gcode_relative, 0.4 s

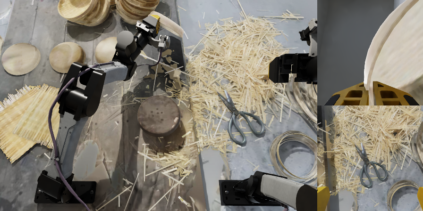R 279 -350 321, 49 1 -87, 1 -100 -1, 94. L 613 5 166, 79 -59 17, 14 -10 -98, 2. Camera -23 -14 801, 40 2 -92, 0 -100 -2

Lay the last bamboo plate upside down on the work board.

T2 G91 G1 X0.2 Y0.0 Z-8.5 A0.0 B0.0 C0.0 S0.0
